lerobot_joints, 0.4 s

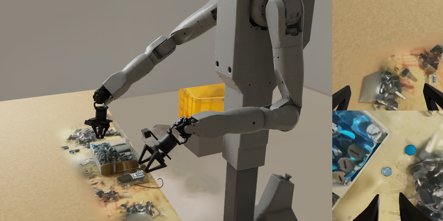R joints -45 -37 72 49 -30 -43 33, 655 -349 55, 12 9 -99, 64 -77 1, 25. L joints -6 8 -1 -97 0 39 0, 595 279 187, 79 7 -61, -2 -99 -14, 89. Torso joints -36. Base. Head 0 57. Camera 942 1515 874, -31 -89 -34, -94 33 0
{"right_j1.pos": -45.5, "right_j2.pos": -37.3, "right_j3.pos": 72.1, "right_j4.pos": 48.6, "right_j5.pos": -29.8, "right_j6.pos": -42.6, "right_j7.pos": 33.2, "right_grip.pos": 28, "left_j1.pos": -6.3, "left_j2.pos": 8.4, "left_j3.pos": -0.7, "left_j4.pos": -97.5, "left_j5.pos": -0.1, "left_j6.pos": 38.9, "left_j7.pos": -0.2, "left_grip.pos": 99, "t1.pos": -36.4, "forward.pos": 0.0, "left.pos": 0.0, "turn_left.pos": 0.0, "pan.pos": 0.0, "tilt.pos": 57.0}

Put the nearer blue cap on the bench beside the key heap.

{"right_j1.pos": -45.4, "right_j2.pos": -35.5, "right_j3.pos": 71.6, "right_j4.pos": 45.4, "right_j5.pos": -30.3, "right_j6.pos": -38.8, "right_j7.pos": 33.2, "right_grip.pos": 28, "left_j1.pos": -6.3, "left_j2.pos": 8.4, "left_j3.pos": -0.7, "left_j4.pos": -97.5, "left_j5.pos": -0.1, "left_j6.pos": 38.9, "left_j7.pos": -0.2, "left_grip.pos": 99, "t1.pos": -36.4, "forward.pos": -0.1, "left.pos": 0.0, "turn_left.pos": 0.0, "pan.pos": 0.0, "tilt.pos": 57.0}
